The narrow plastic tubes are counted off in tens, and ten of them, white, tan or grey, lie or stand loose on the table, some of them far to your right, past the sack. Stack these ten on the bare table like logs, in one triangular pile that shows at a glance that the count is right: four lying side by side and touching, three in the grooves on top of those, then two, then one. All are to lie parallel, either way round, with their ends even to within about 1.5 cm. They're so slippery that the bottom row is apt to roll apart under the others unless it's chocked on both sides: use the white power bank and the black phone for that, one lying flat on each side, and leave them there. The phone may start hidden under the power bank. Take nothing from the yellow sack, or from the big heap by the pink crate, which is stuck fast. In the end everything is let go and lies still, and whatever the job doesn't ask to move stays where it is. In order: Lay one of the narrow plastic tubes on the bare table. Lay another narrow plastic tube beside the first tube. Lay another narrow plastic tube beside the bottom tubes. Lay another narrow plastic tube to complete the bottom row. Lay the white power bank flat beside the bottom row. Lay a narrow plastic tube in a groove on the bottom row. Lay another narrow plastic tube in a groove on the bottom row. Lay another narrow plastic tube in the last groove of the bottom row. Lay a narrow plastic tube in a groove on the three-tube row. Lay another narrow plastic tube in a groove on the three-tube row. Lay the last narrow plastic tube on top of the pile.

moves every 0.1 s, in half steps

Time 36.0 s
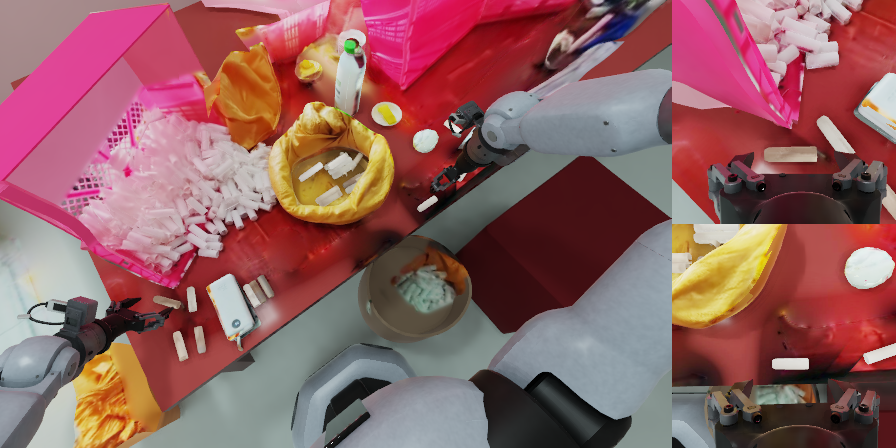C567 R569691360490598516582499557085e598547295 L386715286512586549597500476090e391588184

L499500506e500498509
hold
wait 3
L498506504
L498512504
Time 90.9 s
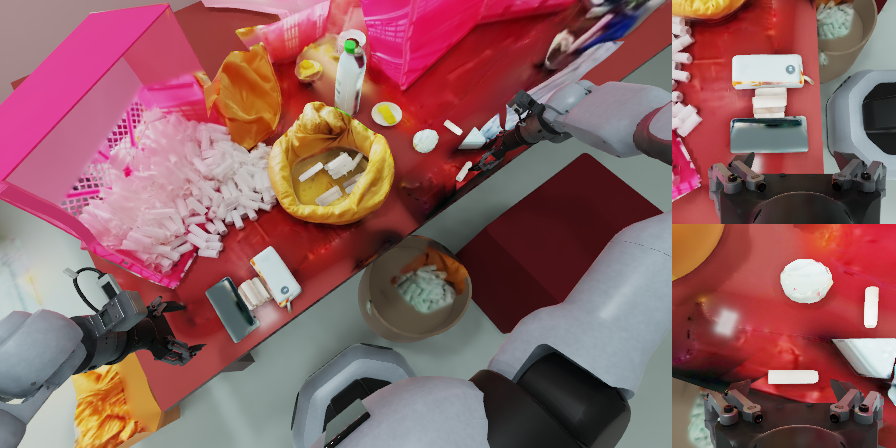C567 R601708389472594521560500580089e613579307 L428677267525595519561500421089e405555178

R498554508
R498554510
R498556510
R497552507
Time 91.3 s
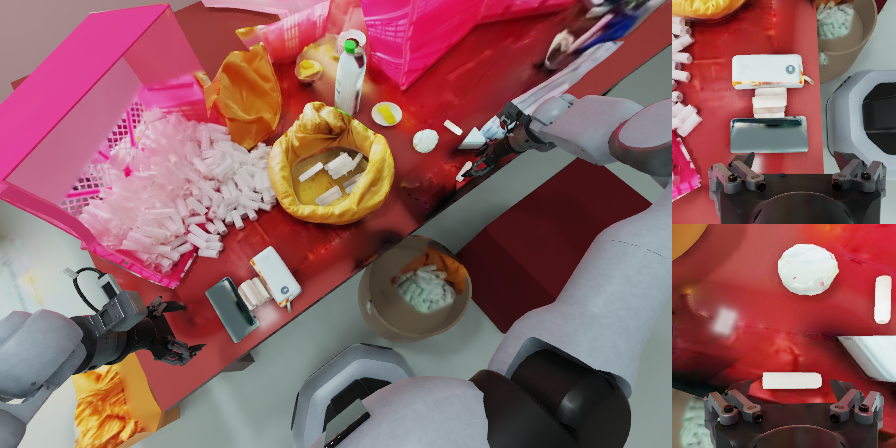C567 R600719391472594521560500580089e612587310 L428677267525595519561500421089e405555178

R497550505
R498538504
R500524504
R499510506501500498470
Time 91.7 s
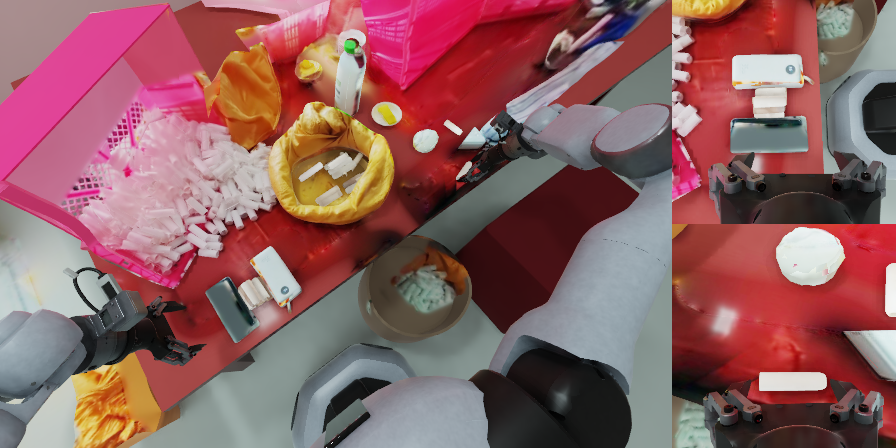C567 R599726391472594521560500580085e610592313 L428677267525595519561500421089e405555178

R500502504501500498470
R498498504502500501478
R499498502502500501488
R499500502500500500488
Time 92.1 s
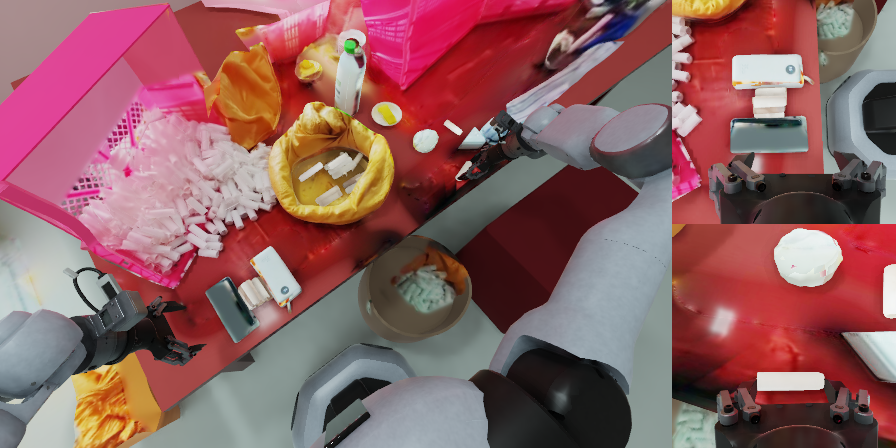C567 R599726392472593522560499580072e610592313 L428677267525595519561500421089e405555178

R498500499500500500488
R500478496
R502454492
R477430478
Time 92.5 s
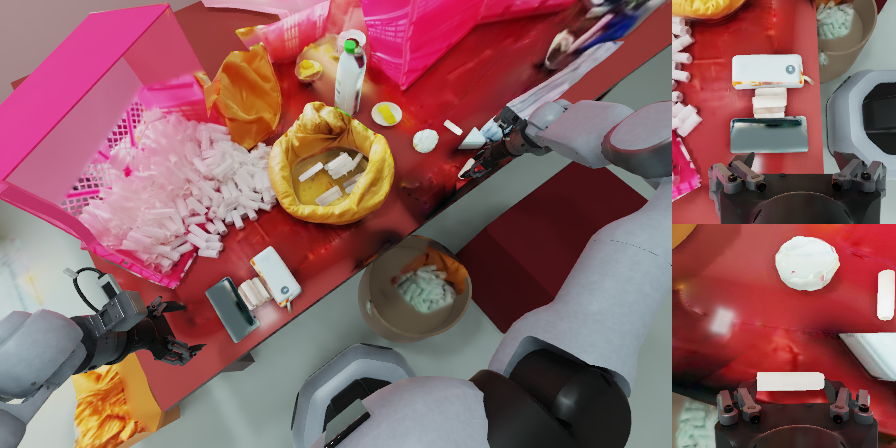C567 R600720390473594522561499579072e612587310 L428677267525595519561500421089e405555178

R454412465
R432406457
R430406456
R427410452
